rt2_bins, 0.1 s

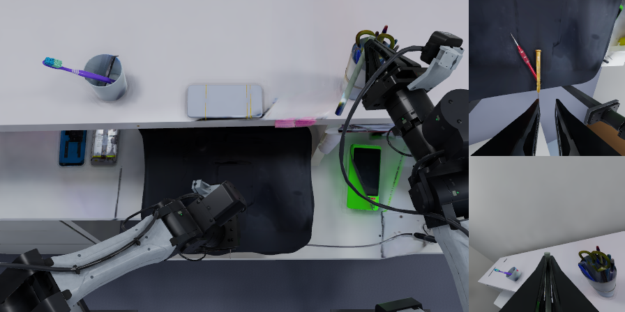R 392 -206 467, 94 35 -4, 29 -82 -49, 7. L 182 13 96, 8 -36 -93, 4 -93 36, 25. Camera -2 10 1049, 36 -1 -93, 0 -100 1

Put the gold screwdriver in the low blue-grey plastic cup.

0 130 120 131 123 111 120 246 128 128 120 127 127 125 189
